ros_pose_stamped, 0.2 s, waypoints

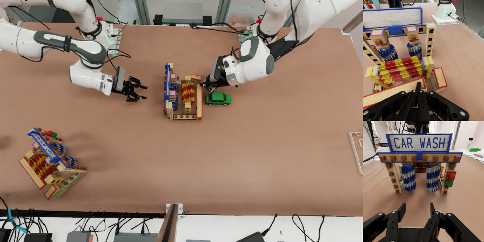R 396 -179 99, 0 87 -50, 100 0 0, 60. L 360 132 132, -19 -65 -73, -97 25 2, 0. Camera 839 24 935, -32 0 -95, -1 100 0
right_pose: {position: {x: 0.3960, y: -0.1790, z: 0.0989}, orientation: {x: -0.611, y: -0.612, z: -0.353, w: 0.356}}
right_gripper: {position: 0.0596}
left_pose: {position: {x: 0.3600, y: 0.1315, z: 0.1320}, orientation: {x: 0.572, y: -0.734, z: 0.216, w: 0.295}}
left_gripper: {position: 0.0000}

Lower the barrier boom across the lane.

right_pose: {position: {x: 0.3961, y: -0.1789, z: 0.0988}, orientation: {x: -0.611, y: -0.612, z: -0.353, w: 0.356}}
right_gripper: {position: 0.0601}
left_pose: {position: {x: 0.3535, y: 0.1214, z: 0.1176}, orientation: {x: 0.565, y: -0.732, z: 0.232, w: 0.301}}
left_gripper: {position: 0.0002}
